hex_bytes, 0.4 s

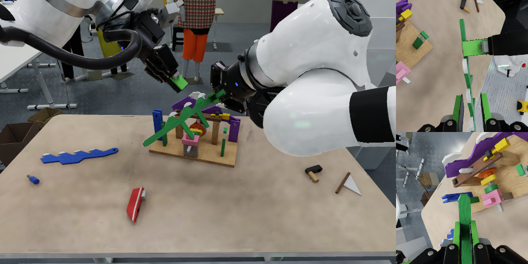R 51 275 513, -38 67 63, 56 71 -41, 13. L -41 237 498, 70 68 -21, 40 -62 -67, 25. Camera 557, 1 61 80, 100 -2 0

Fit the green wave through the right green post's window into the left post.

7A47677CB86D81F82BFF0800800800800800800B93
